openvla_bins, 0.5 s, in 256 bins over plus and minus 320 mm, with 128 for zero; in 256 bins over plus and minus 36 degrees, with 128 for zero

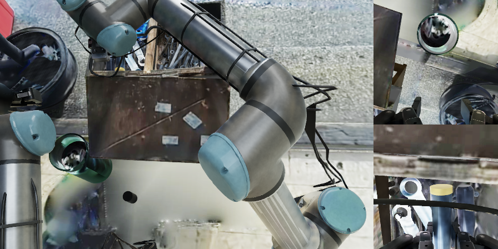R -207 -222 958, 13 20 97, -99 6 12, 30. L -411 -51 785, 4 3 100, -97 24 3, 61. Camera 1064, -13 -36 -93

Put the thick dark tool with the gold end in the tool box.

128 128 128 129 128 128 130 128 128 128 128 128 128 181
